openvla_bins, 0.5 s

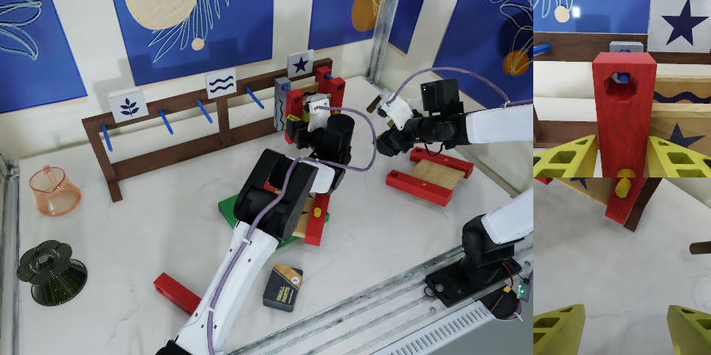R 295 -111 943, -41 -5 91, 65 -71 25, 56. L 80 -157 962, -44 -64 63, 90 -31 31, 33. Camera 693, 0 -71 -70

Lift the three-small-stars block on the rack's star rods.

128 128 128 128 128 128 156 135 144 101 128 128 128 0
